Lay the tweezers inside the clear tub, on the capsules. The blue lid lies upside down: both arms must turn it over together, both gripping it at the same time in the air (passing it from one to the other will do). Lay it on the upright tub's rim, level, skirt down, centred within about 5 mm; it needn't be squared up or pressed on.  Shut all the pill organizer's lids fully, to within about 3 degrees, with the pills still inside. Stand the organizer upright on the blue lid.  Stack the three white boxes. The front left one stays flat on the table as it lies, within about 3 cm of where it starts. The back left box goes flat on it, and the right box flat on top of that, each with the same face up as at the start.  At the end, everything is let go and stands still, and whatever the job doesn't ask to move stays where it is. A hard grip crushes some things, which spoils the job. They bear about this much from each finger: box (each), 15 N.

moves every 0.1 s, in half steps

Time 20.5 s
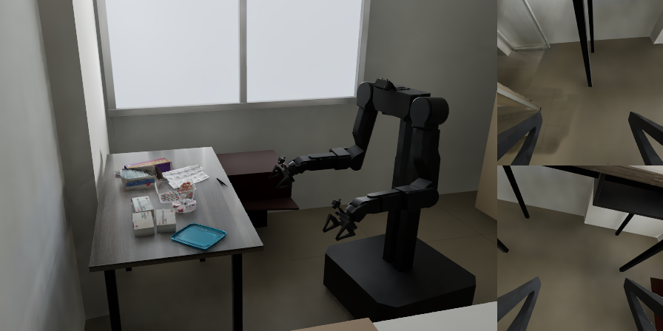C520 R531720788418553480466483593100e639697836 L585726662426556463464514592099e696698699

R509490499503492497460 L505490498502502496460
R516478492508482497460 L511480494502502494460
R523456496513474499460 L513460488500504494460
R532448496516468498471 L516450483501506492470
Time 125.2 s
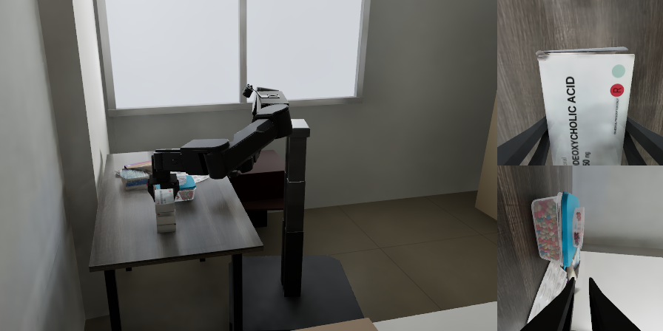C520 R455681733405508470493400494017e497679826 L421681649496599516598501521070e479611596

hold
hold
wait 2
L500508500500502500500
L500514500
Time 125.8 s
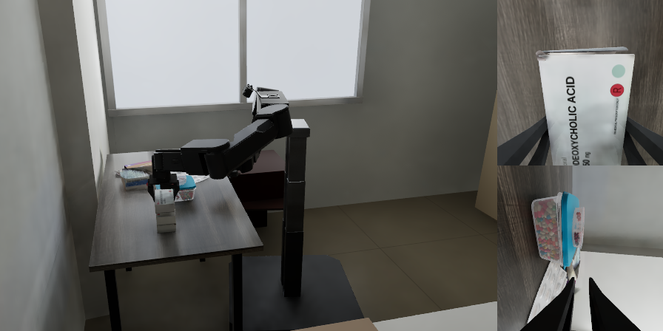C520 R455681733405508470493400494017e497679826 L421682648495599516598502520070e479611596

L500518500
L498516500
L500516502
L498516500
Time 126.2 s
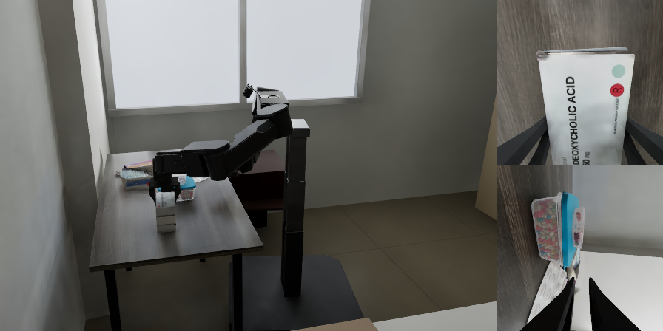C520 R455681733405508470493400494017e497679826 L422685649495599516598501520070e479612596

L498514500
L496508500
L496506498
L496506498
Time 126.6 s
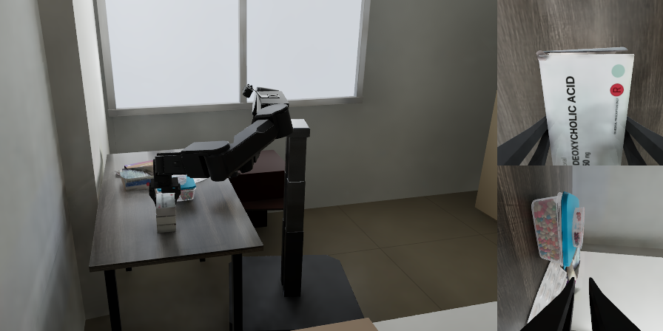C520 R455681733405508470493400494017e497679826 L422685648495599516598502520070e479613596

L496506498
L498506500
L498506500
L500506500
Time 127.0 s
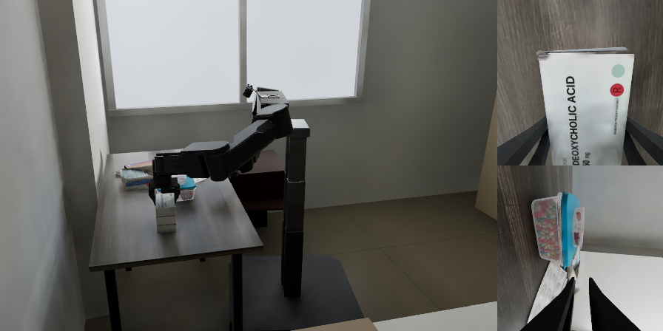C520 R455681733405508470493400494017e497679826 L421686648495599516598501520070e479613596

L500504500
L500504500
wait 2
L500502500500502498524
L502502500500502498524
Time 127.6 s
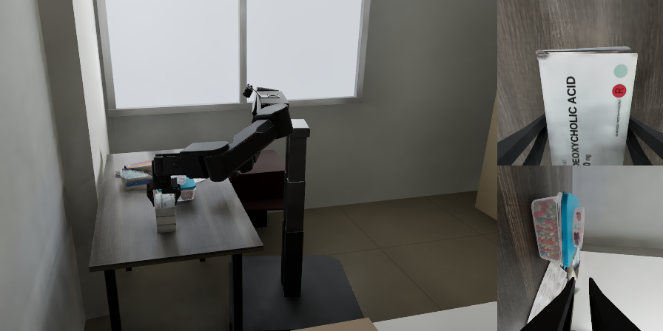C520 R455681733405508470493400494017e497679826 L421686648496599516598501520086e478613596

L500498502500500500515
L502496502
L502496502
L502496500
L500496500
L500472500
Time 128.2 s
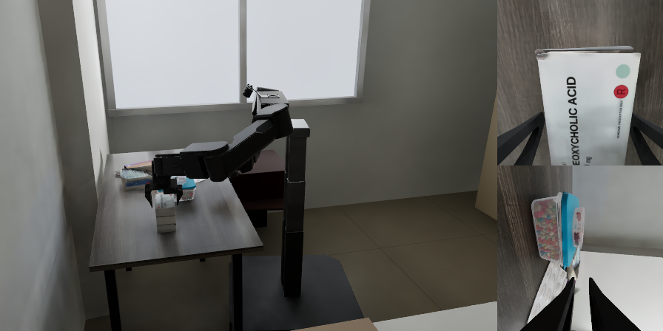C520 R455681733405508470493400494017e497679826 L421687648496599516598501520093e478614596

L500450502
L510422495
L525410479
L550422461
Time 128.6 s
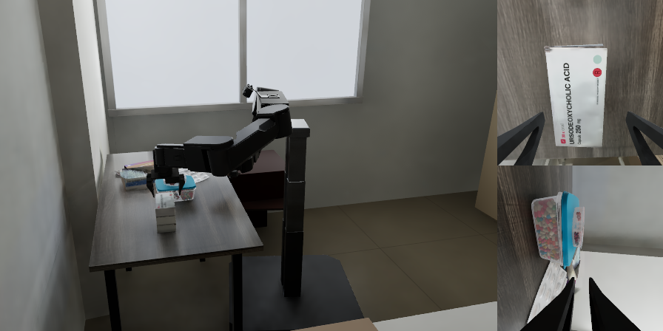C520 R455681733405508471493400494017e497679826 L424675647497599516598499520093e482608594

L562434457
L560450463
L546458472
L525474489
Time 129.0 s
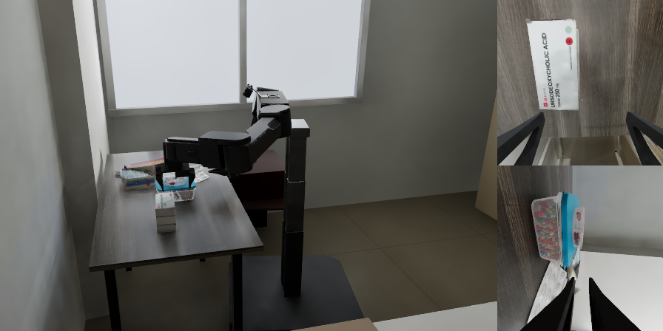C520 R455681733405508470493400494017e497679826 L435665638497599516598500520093e496603587

L508486498
L502492504
L500492504
L500492504
L500494504
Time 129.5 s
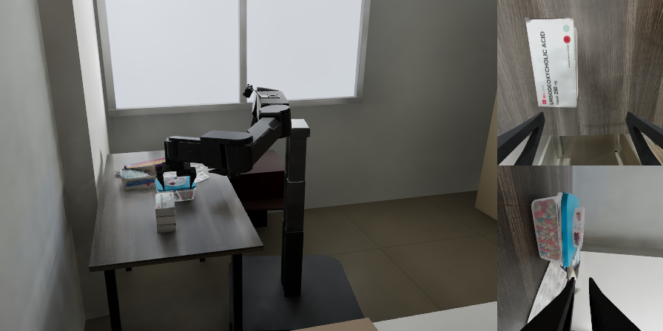C520 R455681733405508470493400494017e497679826 L436665638496599516598500520093e497603587

L500494502
hold
hold
hold
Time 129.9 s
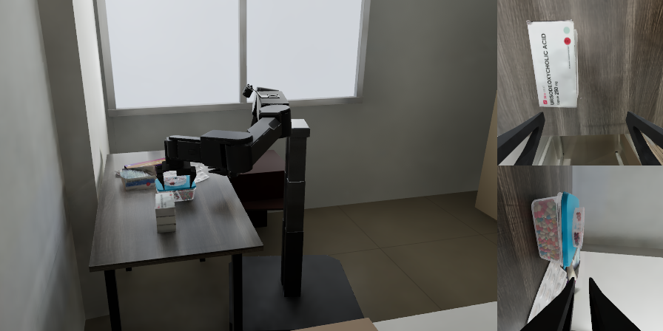C520 R455681733405508470493400494017e497679826 L436664638496599516598501520093e497603587

hold
hold
hold
hold
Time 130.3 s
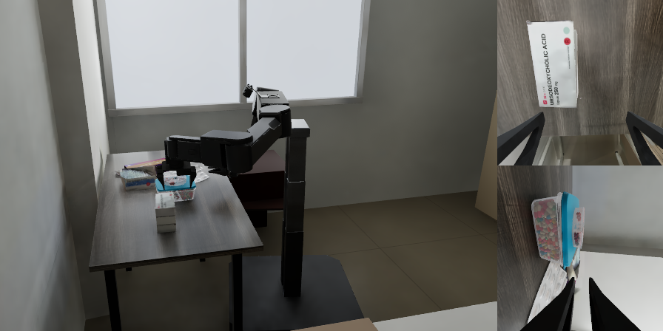C520 R455681733405508470493400494017e497679826 L436664638496599516598501520093e497603587

hold
hold
hold
hold
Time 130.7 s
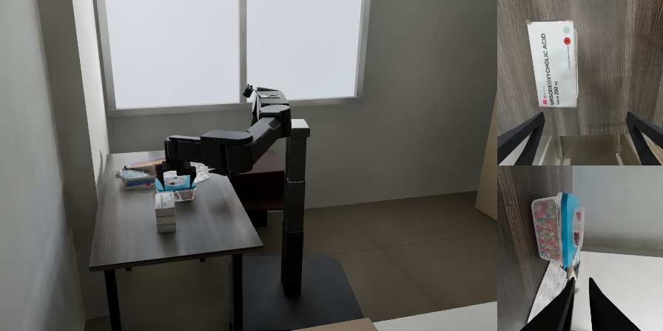C520 R455681733405508470493400494017e497679826 L436664638496599516598501520093e497603587

hold
hold
hold
hold
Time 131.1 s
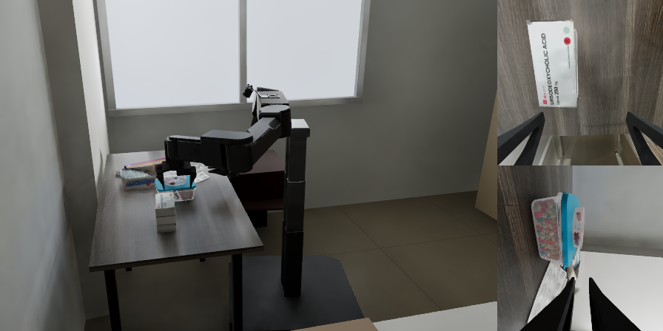C520 R455681733405508470493400494017e497679826 L436664638496599516598501520093e497603587

done
